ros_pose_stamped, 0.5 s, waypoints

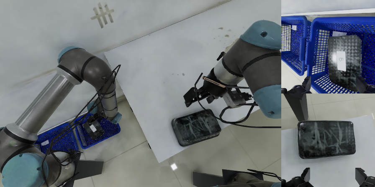R 294 -157 106, -13 17 -98, -32 92 21, 88. L 313 446 -554, -49 42 -76, 51 -56 -65, 87. Camera 71 14 657, 40 7 -91, 11 -99 -3
right_pose: {position: {x: 0.2940, y: -0.1569, z: 0.1062}, orientation: {x: 0.168, y: -0.980, z: -0.098, w: 0.051}}
right_gripper: {position: 0.0876}
left_pose: {position: {x: 0.3129, y: 0.4464, z: -0.5544}, orientation: {x: -0.870, y: -0.351, z: 0.159, w: 0.307}}
left_gripper: {position: 0.0870}

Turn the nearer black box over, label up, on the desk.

right_pose: {position: {x: 0.2935, y: -0.1462, z: 0.0945}, orientation: {x: 0.183, y: -0.982, z: -0.046, w: 0.025}}
left_pose: {position: {x: 0.3129, y: 0.4463, z: -0.5545}, orientation: {x: -0.870, y: -0.351, z: 0.159, w: 0.307}}
left_gripper: {position: 0.0874}
